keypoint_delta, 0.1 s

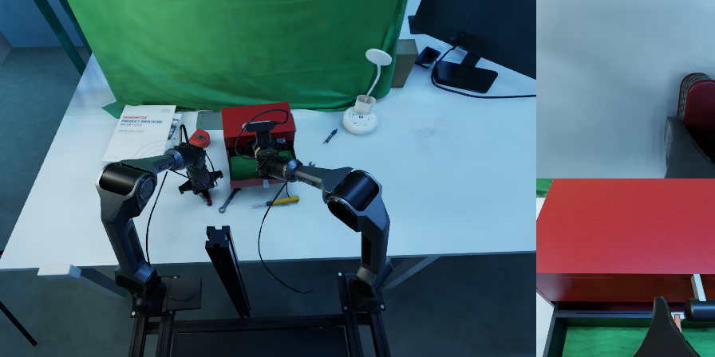R -20 767 627, -11 59 80, 99 -1 14, 40. L -214 900 515, 0 100 0, 89 0 45, 19. Camera 914, 0 84 54, 100 0 0

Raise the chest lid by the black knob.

R499498501536497507467498497 L500500500483500491517500508
